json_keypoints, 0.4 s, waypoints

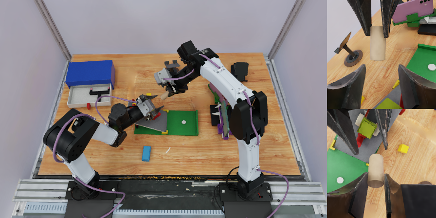R 357 -1 190, -11 71 -70, 88 39 26, 23. L 334 40 155, 57 -82 5, -75 -54 -39, 46. Camera -196 -4 958, 52 2 -85, 1 -100 -2
{"right": {"points": [369.6, -85.2, 273.9, 337.6, -9.0, 184.4, 375.6, 7.9, 195.5]}, "left": {"points": [266.4, 138.8, 149.2, 309.9, 22.4, 142.3, 359.0, 57.8, 167.9]}}

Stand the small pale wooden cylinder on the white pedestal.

{"right": {"points": [369.6, -85.2, 273.9, 347.9, -4.6, 187.1, 365.5, 3.2, 192.3]}, "left": {"points": [242.5, 166.4, 175.7, 295.9, 55.9, 153.1, 346.8, 98.0, 171.9]}}
